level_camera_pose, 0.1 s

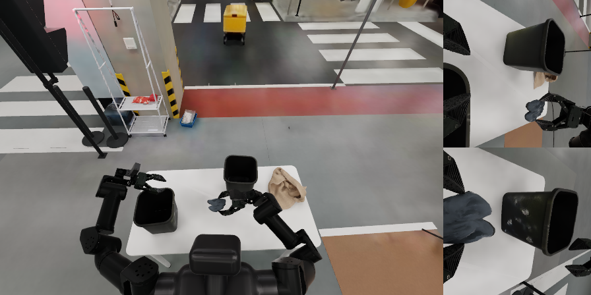R -36 1065 462, -79 61 9, -2 -18 98, 69. L -348 1014 560, 85 53 7, 10 -4 -99, 55. Camera 1299, -1 77 64, 100 2 0
R491766365421561509498482598069 L413754390585553507510496401055

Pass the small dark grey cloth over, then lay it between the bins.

R490765367418557510498480598029 L427753384585552507507502400085
